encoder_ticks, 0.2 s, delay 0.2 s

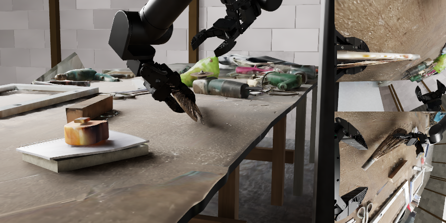R joints 42 -73 21 -79 -28 -46 13, 225 -377 175, 55 61 -57, 81 -57 17, 101. L joints -25 17 -62 -59 29 30 -54, 221 -58 45, -36 -77 -53, -68 -17 71, 19. Camera -23 1308 243, 21 -96 -16, -98 -21 0
2529,1217,2285,1144,1727,1522,2201,101,1763,2236,1341,1381,2376,2391,1429,19

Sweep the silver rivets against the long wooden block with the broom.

2529,1217,2285,1144,1727,1522,2201,100,1764,2226,1338,1407,2369,2374,1426,0
